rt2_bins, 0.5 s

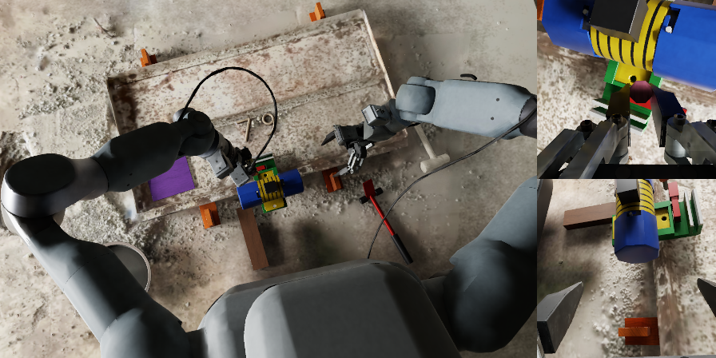R 333 -163 232, -18 63 -76, 98 7 -17, 95. L 353 40 170, -23 -39 -89, -36 88 -30, 16. Camera 140 43 1331, 16 -3 -99, -21 -98 0

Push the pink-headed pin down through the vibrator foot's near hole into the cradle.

0 128 128 128 128 128 128 15 120 135 154 127 139 198 255
